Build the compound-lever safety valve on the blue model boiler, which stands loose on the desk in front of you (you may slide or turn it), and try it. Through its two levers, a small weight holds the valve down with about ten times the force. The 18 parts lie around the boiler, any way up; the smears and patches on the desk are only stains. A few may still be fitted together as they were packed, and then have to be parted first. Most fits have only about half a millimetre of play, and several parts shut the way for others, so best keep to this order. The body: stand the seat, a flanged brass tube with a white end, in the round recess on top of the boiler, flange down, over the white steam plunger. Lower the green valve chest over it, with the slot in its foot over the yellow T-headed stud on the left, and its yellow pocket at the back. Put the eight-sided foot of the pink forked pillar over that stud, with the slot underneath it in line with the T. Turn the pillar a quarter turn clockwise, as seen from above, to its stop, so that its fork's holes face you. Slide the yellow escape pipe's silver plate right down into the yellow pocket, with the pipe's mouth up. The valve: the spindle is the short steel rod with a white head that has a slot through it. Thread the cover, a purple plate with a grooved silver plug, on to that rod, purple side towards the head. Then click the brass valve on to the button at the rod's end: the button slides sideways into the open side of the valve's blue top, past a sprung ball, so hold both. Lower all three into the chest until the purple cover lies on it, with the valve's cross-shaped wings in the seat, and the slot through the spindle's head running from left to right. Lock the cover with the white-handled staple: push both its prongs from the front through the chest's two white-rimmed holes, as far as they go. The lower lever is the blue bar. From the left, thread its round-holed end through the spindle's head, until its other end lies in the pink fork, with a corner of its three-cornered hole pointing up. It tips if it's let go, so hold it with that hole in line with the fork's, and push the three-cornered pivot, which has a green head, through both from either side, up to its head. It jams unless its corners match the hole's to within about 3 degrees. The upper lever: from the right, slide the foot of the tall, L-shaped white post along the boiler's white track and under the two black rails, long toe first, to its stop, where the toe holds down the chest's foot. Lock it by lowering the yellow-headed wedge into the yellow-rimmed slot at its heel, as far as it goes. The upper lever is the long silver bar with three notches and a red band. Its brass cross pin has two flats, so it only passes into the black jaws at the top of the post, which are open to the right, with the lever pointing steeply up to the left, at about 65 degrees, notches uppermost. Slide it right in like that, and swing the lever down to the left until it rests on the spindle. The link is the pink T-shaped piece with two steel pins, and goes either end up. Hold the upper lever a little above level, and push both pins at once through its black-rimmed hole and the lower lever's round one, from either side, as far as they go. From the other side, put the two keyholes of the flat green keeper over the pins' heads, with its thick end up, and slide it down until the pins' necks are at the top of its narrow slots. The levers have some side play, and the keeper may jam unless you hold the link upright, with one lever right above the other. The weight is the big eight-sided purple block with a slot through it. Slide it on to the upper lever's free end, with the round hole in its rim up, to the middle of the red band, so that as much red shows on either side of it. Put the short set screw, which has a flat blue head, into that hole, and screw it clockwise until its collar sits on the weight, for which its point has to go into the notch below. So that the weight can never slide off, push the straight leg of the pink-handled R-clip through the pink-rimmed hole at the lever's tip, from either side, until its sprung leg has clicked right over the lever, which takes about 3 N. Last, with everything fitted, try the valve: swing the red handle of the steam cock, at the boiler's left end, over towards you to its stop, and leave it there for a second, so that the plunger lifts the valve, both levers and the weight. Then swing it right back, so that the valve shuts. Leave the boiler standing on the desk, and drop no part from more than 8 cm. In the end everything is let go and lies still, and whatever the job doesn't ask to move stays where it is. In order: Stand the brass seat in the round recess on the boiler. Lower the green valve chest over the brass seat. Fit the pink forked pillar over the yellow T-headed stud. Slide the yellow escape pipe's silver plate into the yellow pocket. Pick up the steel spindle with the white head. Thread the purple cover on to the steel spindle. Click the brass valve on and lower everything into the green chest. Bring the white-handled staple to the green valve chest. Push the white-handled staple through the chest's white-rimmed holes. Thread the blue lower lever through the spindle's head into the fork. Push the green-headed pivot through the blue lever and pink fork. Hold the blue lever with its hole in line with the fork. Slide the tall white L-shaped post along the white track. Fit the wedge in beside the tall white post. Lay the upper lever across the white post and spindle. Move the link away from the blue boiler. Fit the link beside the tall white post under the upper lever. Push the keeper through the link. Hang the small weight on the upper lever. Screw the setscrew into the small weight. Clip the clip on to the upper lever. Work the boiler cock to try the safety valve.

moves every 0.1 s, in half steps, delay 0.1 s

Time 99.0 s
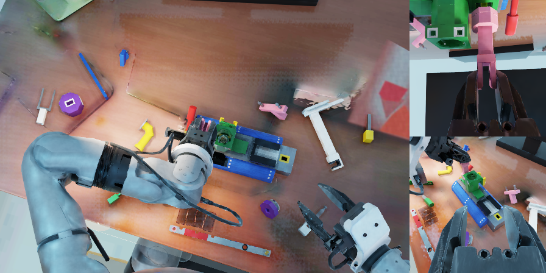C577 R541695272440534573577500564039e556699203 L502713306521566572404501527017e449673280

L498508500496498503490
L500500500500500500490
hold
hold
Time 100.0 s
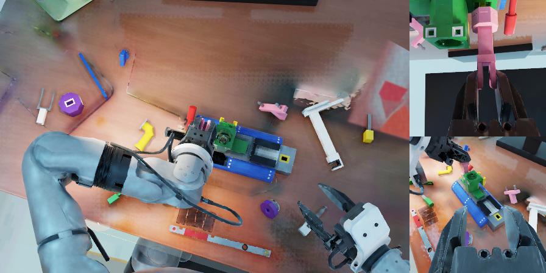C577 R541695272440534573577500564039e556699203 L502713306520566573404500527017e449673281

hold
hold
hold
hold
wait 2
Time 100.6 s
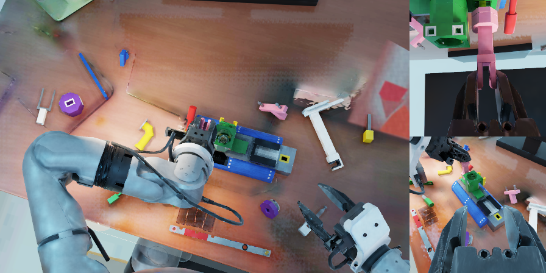C577 R541695272440534573577500564039e556699203 L502713306520566573404500527017e449672281

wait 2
L500502500
L500504500498500500490
L500504502
L501504504
L504504501
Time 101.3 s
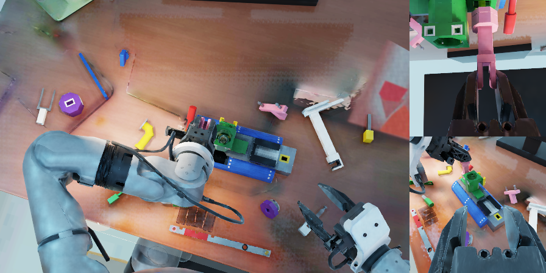C577 R541695272440534573577500564039e556699203 L502713306520566572404500526017e449672281

L504504497
L501504494e505488503
L498504492e503486504
L497506493
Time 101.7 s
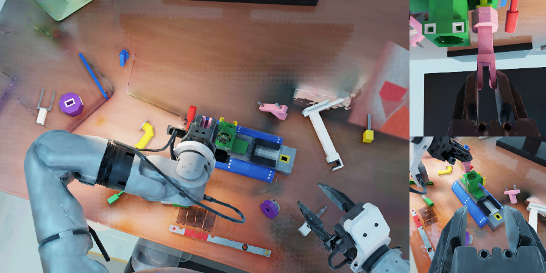C577 R541695272440534573577500564039e556699203 L502712307520566573403500526017e450672281

L494510491
L493506497
L494504499
L494504503
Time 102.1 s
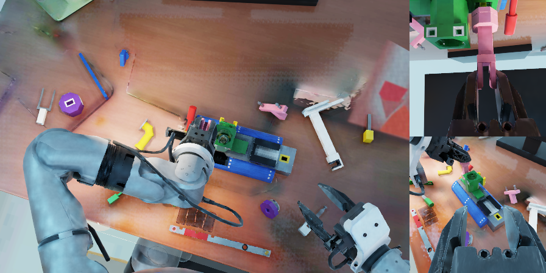C577 R541695272440534573577500564039e556699203 L502713306520566572404500526017e450670281

L497504505
L499504504
L501504504
L502504502e507488503
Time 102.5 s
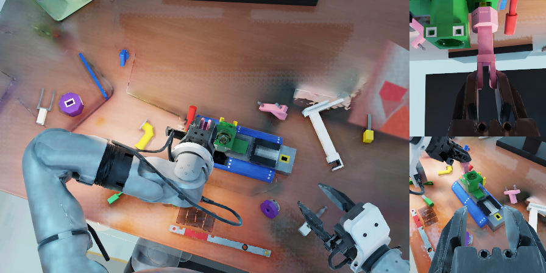C577 R541695272440534573577500564039e556699203 L502713306520566572404500527017e450670281

L500500500
hold
L496504499
L498504498
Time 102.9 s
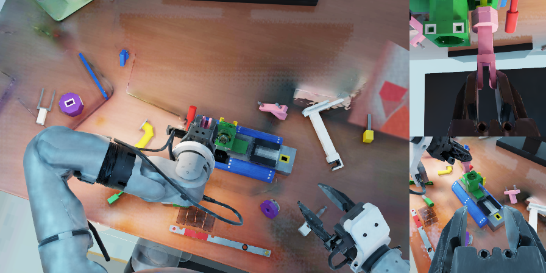C577 R541695272440534573577500564039e556699203 L502713306520566572404500527017e451669282

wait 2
L497500496
L497498494498502500490
L497498494
L497498496
hold
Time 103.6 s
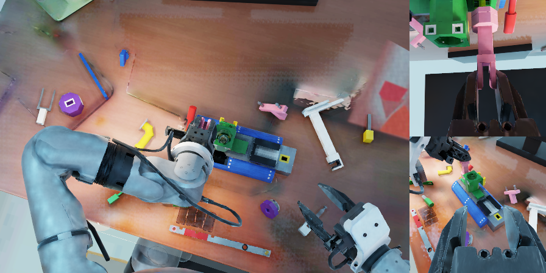C577 R541695272440534573577500564039e556699203 L502712306520567572404500527017e450668282

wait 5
L500502500
L500504502
L501504504
L501504506
L503504504
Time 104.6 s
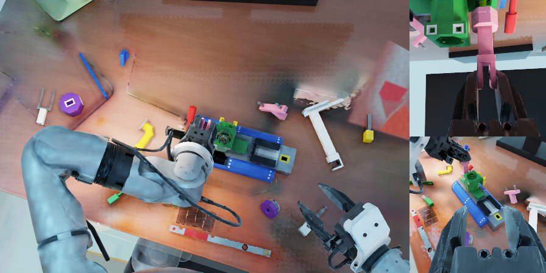C577 R541695272440534573577500564039e556699203 L502712306521567572404500527017e450668281

L504504499
L503504495
L501504496e509490502
L499504494e507488503
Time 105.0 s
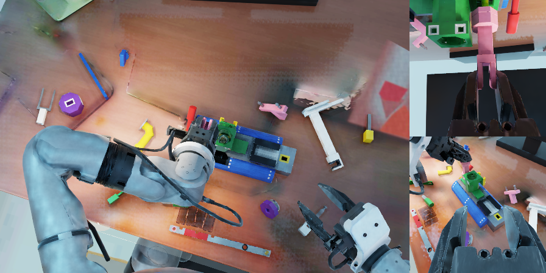C577 R541695272440534573577500564039e556699203 L502712306521567572404500528017e451668282

L497508493
L495510493
L495506495
L496504499
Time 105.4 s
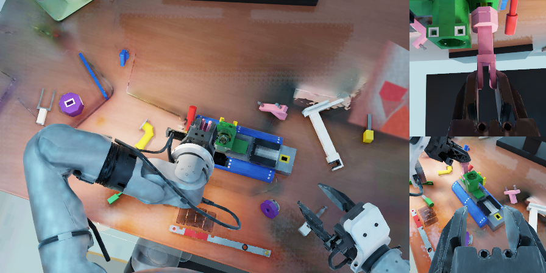C577 R541695272440534573577500564039e556699203 L502713305520567572404500527017e451667282

L494504501
L496504503
L496504503
L499504504e504488501
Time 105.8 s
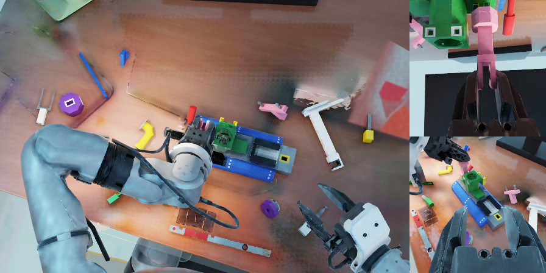C577 R541695272440534573577500564039e556699203 L501713305520567572404500527017e451666282

L499504506e507488503
L501506506
L502508502
L504506499
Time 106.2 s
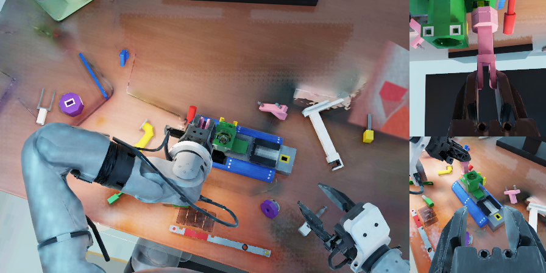C577 R541695272440534573577500564039e556699203 L501713306521567572404500528017e451665282

L504504497
L504504497
L502504498
L499504496
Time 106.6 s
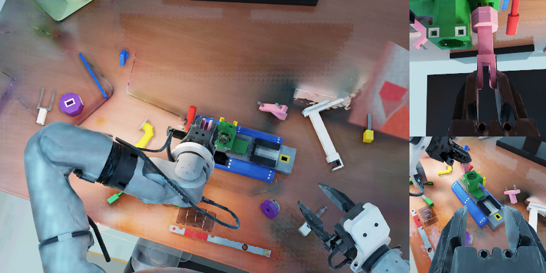C577 R541695272440534573577500564039e556699203 L502713306521567571404500528017e452665282

L499504494
L497504494e504492501
L495506495e504490501
L493506497
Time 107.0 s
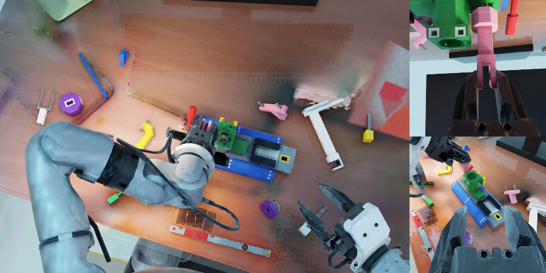C577 R541695272440534573577500564039e556699203 L502713305521566572404500527017e453665282

L493508497
L496504501
L494504503
L497506505
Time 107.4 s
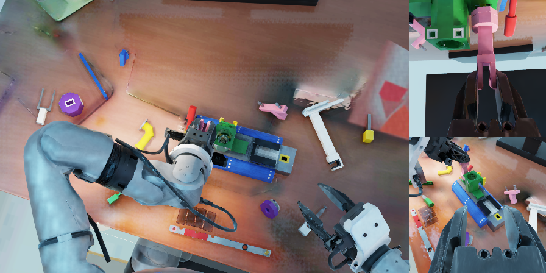C577 R541695272440534573577500564039e556699203 L501713305521566572404501527017e453664282

L497506507
L499506504
L500506500
L500508498
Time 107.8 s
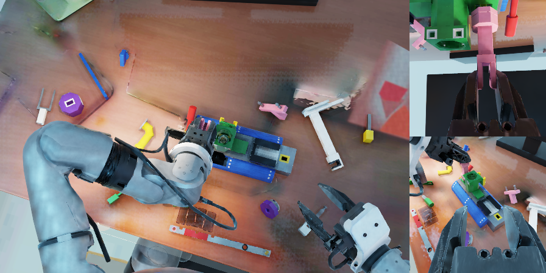C577 R541695272440534573577500564039e556699203 L502713306522567571404501528017e452664282

L500512498
L500514500
L498512500e509498502
L498512500e509496502
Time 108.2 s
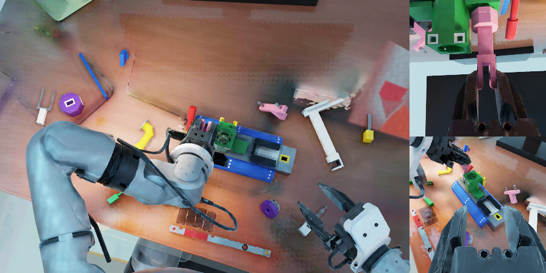C577 R541695272440534573577500564039e556699203 L502715306521567572404500528017e453664282

L496514501
L498516500
L498514500
L498512500
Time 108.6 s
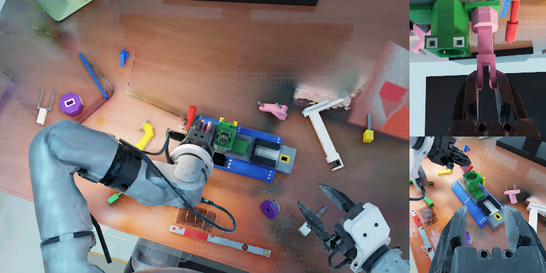C577 R541695272440534573577500564039e556699203 L502715306521566572404500527017e454664283

L500500500500500500490
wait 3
L500502502500514500490
L502502500500528500490
L506502499502540502490
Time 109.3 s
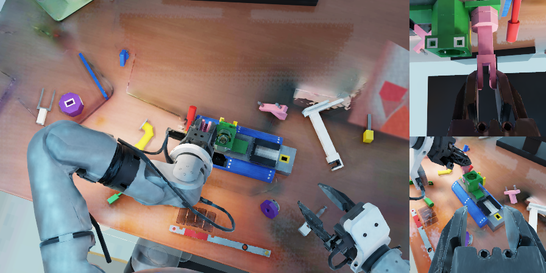C577 R541695272440534573577500564039e556699203 L502715306522566572404501529017e454663282

L506502497502544502490
L506502497502546502490
L507502495502546502490
L507504495503546504490
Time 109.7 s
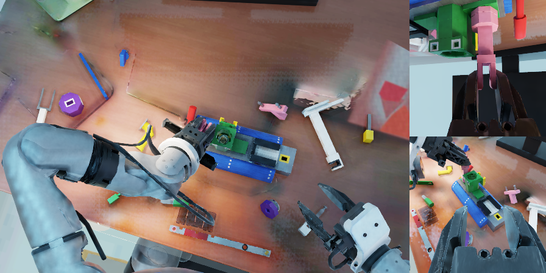C577 R541695272440534573577500564039e556699203 L503715305539566564414501551017e447660280

L505504495503546504490
L505502495502546502490
L505502495502546502490
L505502495500546502490
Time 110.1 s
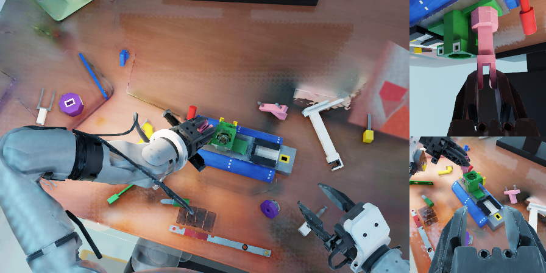C577 R541695272440534573577500564039e556699203 L504715304556566550434500575017e442656278

L504502497500546502490e484502491
L504502497502546502490e486504492
L505500495502546502490
L503502495502546502490
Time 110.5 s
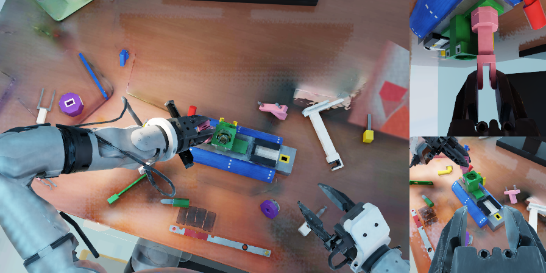C577 R541695272440534573577500564039e556699203 L504715304568566533456500590017e440656276

L503502495502546500490
L501502496502546500490
L501502496502546500490
L501502496502544502490
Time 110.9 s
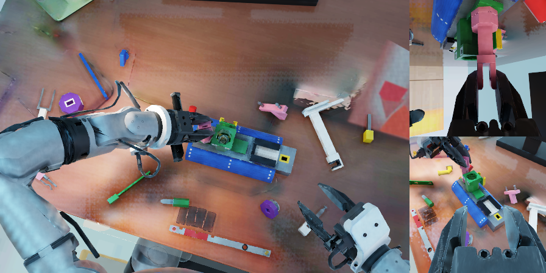C577 R541695272440534573577500564039e556699203 L505715303574566516479499598017e440656277

L500502498502544502490
L500502498502544500490
L500502498500544500490
L498500498502542500490
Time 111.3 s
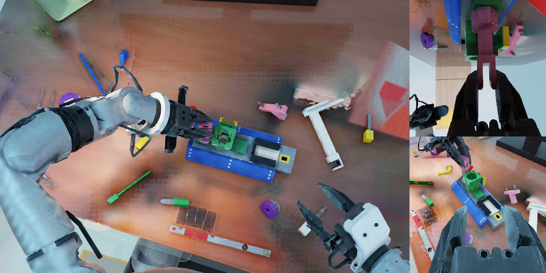C577 R541695272440534573577500564039e556699203 L505715302575566493509499600017e443657278

L496500499502540502490
L498500500502526500490e529500511
L498500502502512500490e520496506
L496504503
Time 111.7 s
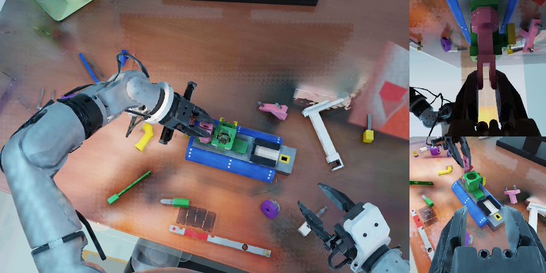C577 R541695272440534573577500564039e556699203 L505715301572566478530499595017e447659280

L500502500
hold
hold
L500502500500500500521
L500502500500500500521
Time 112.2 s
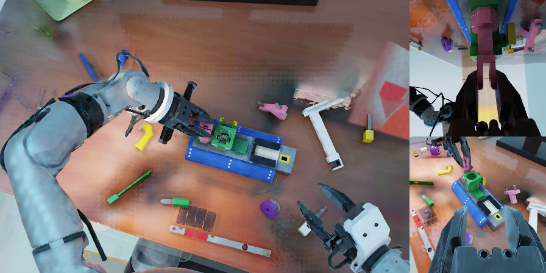C577 R541695272440534573577500564039e556699203 L504715301572566478531498595017e448659281

L500502502500500500516
hold
hold
L499502504
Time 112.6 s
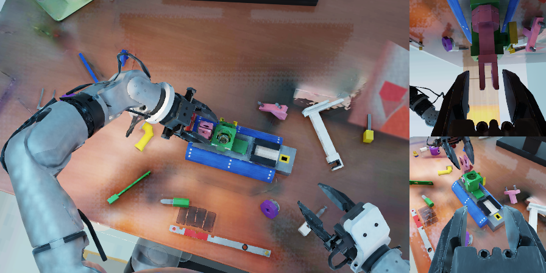C577 R541695272440534573577500564039e556699203 L505715301572566477532498595036e448659281

L499502504
hold
hold
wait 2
L481484508
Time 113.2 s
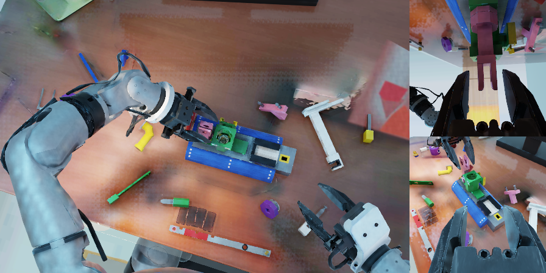C577 R541695272440534573577500564039e556699203 L505716301572566478531498595036e448659281

L464468513
L458464512486488491500
L464468505473478479500
L475476497461468467500
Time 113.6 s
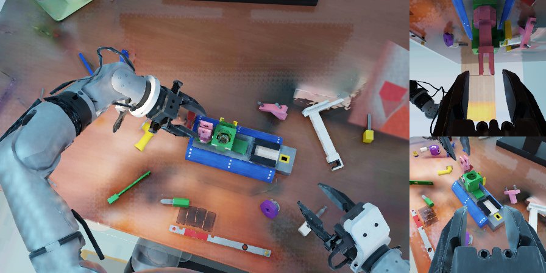C577 R541695272440534573577500564039e556699203 L499712302574563478527502596036e444658279

L483480495457464459500
L488482492453460456500
L489482494453458456500
L489484494451458459500
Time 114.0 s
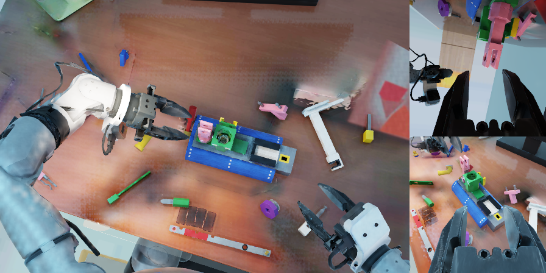C577 R541695272440534573577500564039e556699203 L494710301590540483507526596036e438663276

L489490494450458461500
L487492494450458461500
L485494495448458463500
L483494495448458463500
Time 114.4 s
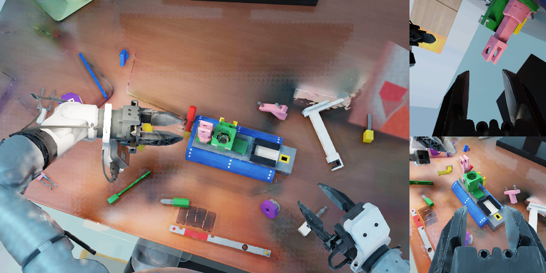C577 R541695272440534573577500564039e556699203 L492710300598519498492551586036e433667273

L483496495446456464500
L482498493444456466500
L482500493443458466500
L481504496443458468500
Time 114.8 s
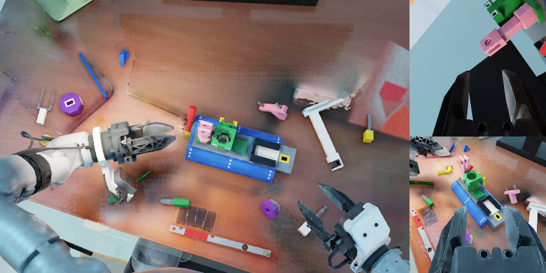C577 R541695272440534573577500564039e556699203 L488710299597500525485580558036e429671268

L480508494441458469500
L478508492441458469500
L480510490439458469500
L480512490439458471500
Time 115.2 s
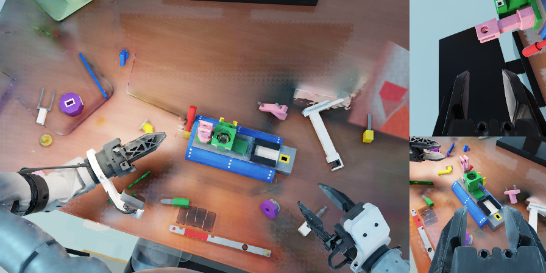C577 R541695272440534573577500564039e556699203 L484712299588497547489595528036e426672265

L480514490439460471500
L479518488437460471500
L479518486437460471500e483500475
L480520483437460471500e485498474
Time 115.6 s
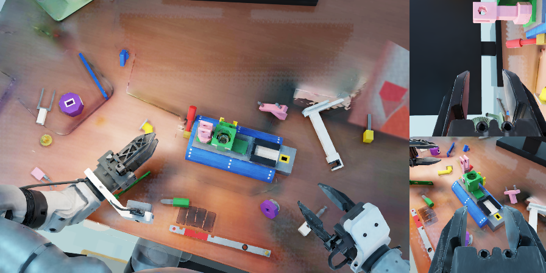C577 R541695272440534573577500564039e556699203 L480714299573503568502600493036e424672262

L483514487439460469500
L486514489439460469500
L482520483435460472500
L482526479435460472500
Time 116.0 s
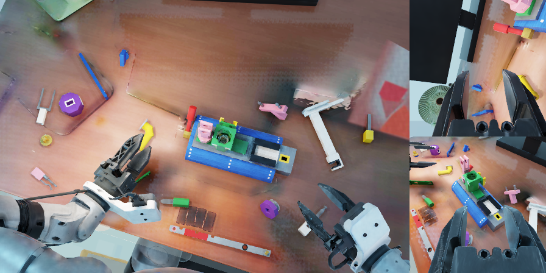C577 R541695272440534573577500564039e556699203 L475718297553523582526587458036e422671259

L482526479435460472500
L482530479437458471500
L482530479437458471500
L484532479437458471500
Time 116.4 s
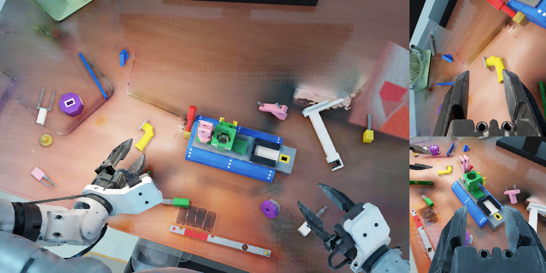C577 R541695272440534573577500564039e556699203 L471724295537547580551562441036e421668258

L484532479437458471500
L488530480442462475500
L488526482451466479500
L495516485469480486500
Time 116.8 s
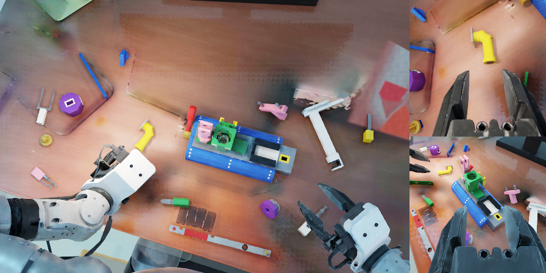C577 R541695272440534573577500564039e556699203 L467729294527566570571535439036e421666257

L498506490486490492500
L501500494
L503498495
L503498495
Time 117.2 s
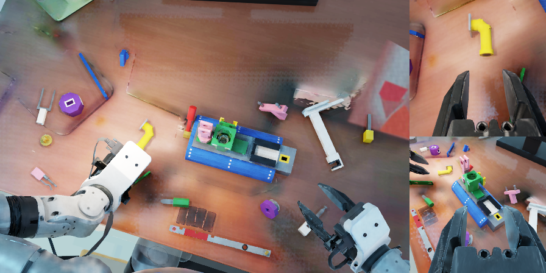C577 R541695272440534573577500564039e556699203 L466731292524574563578523443036e421666257

L503498495
L503498493
L503498493
L503498493
L503498495
L503498493
L503498493
L503498493
L503498493
L503498493
L505498495
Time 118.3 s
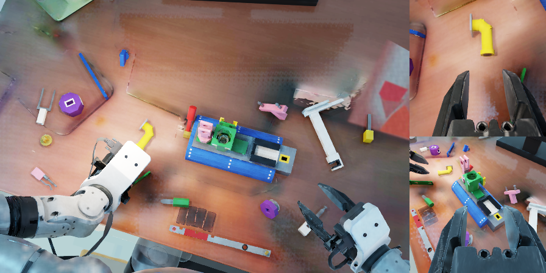C577 R541695272440534573577500564039e556699203 L466731292524573564579524443036e421666257

L504498497
hold
hold
L503506506
L506512509
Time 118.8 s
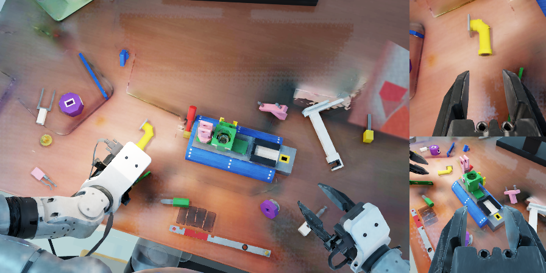C577 R541695272440534573577500564039e556699203 L467731292525573563579523442036e421666257

L505516513
L503514514
L502514512
L504512511
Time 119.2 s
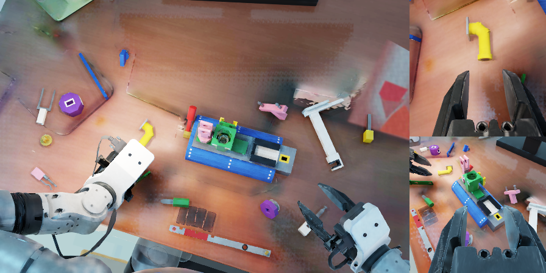C577 R541695272440534573577500564039e556699203 L468733294525573563578523442036e422668259

L502512512
L501508506
L501506506
L503506506
